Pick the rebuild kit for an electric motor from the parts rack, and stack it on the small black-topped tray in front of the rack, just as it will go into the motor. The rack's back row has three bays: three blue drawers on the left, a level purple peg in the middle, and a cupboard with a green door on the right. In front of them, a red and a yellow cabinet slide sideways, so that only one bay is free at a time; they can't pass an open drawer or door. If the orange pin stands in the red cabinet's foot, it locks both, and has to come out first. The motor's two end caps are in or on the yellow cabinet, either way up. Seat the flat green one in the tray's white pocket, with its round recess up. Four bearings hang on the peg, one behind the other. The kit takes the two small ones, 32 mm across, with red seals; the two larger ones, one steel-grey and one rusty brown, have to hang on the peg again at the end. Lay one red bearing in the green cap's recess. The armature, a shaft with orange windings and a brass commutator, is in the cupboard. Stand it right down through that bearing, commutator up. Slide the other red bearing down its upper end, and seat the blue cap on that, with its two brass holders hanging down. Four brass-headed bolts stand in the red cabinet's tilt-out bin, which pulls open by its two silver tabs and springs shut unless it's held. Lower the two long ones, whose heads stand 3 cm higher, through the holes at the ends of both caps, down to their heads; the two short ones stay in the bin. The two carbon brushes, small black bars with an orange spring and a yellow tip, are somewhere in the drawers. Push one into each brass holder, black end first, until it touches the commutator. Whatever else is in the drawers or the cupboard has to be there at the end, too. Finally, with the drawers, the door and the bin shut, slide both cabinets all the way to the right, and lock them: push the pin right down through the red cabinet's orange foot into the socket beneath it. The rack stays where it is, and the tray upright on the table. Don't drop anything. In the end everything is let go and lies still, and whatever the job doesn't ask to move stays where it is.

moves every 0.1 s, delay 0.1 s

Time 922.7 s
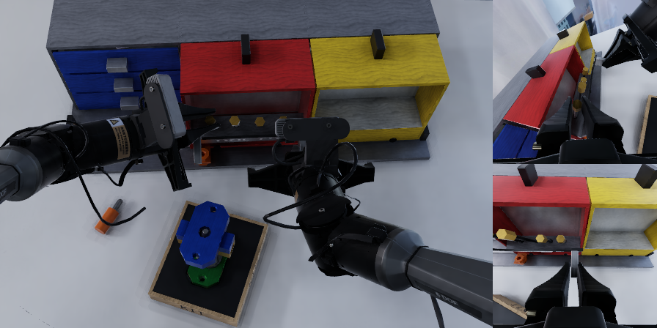C561 R520663342496560580600500505010 L490653349579539547529544415014

L502486495499498503490
L502478489
L503473486
L503471484
L502471484
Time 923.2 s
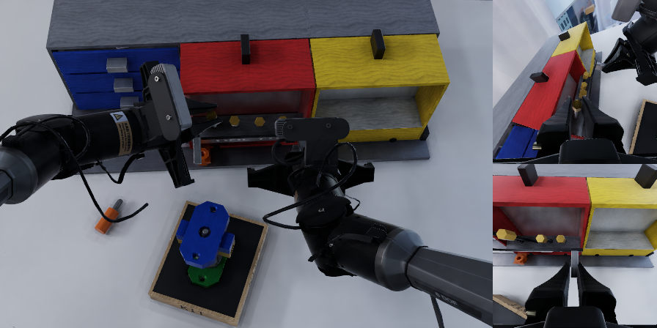C561 R520663342496560580600500505010 L490646346577542548529544415014

L502480488
L502489492
L502495496
L502496497
L502496497
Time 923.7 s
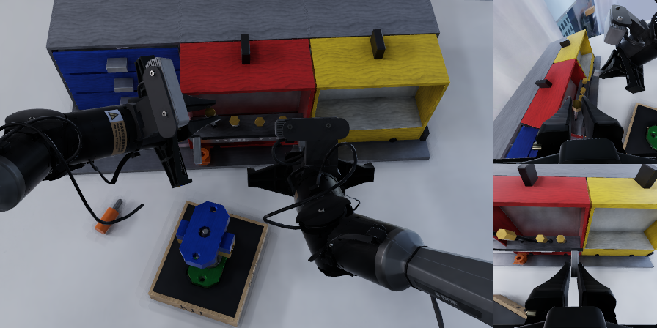C561 R520663342496560580600500505010 L490642344577542548529544415014

L502497497
L501498498
hold
hold
hold
